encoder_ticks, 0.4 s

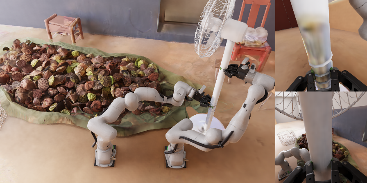R joints 43 -70 -46 -83 21 85 -45, 201 -568 828, 55 83 -7, 83 -56 -1, 36. L joints -31 72 -82 -65 -2 150 76, 182 -581 442, -55 -82 -14, -83 56 0, 36. Camera -1169 -3 1999, 69 2 -72, 2 -100 0
2532,1256,1520,1103,2289,3011,1532,36,1693,2870,1113,1309,2022,3755,2913,36

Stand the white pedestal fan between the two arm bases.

2540,1262,1529,1124,2307,3024,1548,0,1695,2864,1098,1316,2016,3748,2911,0
